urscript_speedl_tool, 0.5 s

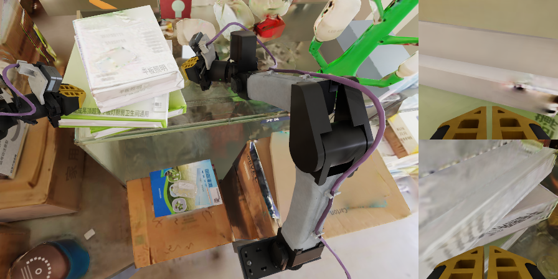R -11 499 447, -88 34 34, 36 2 93, 0. L -270 494 330, 71 33 62, 66 0 -75, 0. Camera 615, 11 91 41, 99 -12 0

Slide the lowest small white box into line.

speedl(in_tool([0.011, -0.044, 0.018, 0.15, 0.02, -0.02]), a=5) # right
rq_move(255) # right
speedl(in_tool([0.022, 0.040, 0.037, -0.13, 0.03, 0.05]), a=5) # left
rq_move(255) # left
